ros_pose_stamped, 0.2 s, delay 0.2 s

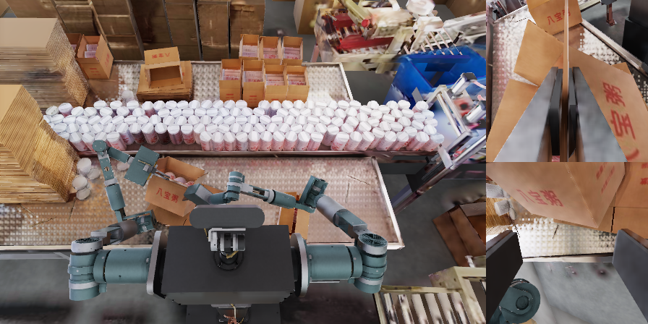R 304 163 254, 27 60 -75, -30 -69 -66, 60. L 422 281 256, -23 -85 -48, -87 40 -28, 3. Camera -179 -14 1314, 54 -3 -84, -2 -100 2
right_pose: {position: {x: 0.3040, y: 0.1631, z: 0.2536}, orientation: {x: -0.916, y: 0.193, z: -0.075, w: 0.344}}
right_gripper: {position: 0.0603}
left_pose: {position: {x: 0.4222, y: 0.2806, z: 0.2563}, orientation: {x: 0.405, y: -0.758, z: 0.372, w: 0.350}}
left_gripper: {position: 0.0029}

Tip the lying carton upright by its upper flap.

right_pose: {position: {x: 0.3041, y: 0.1632, z: 0.2537}, orientation: {x: -0.916, y: 0.193, z: -0.075, w: 0.344}}
right_gripper: {position: 0.0600}
left_pose: {position: {x: 0.4002, y: 0.2911, z: 0.2557}, orientation: {x: 0.415, y: -0.754, z: 0.358, w: 0.362}}
left_gripper: {position: 0.0000}
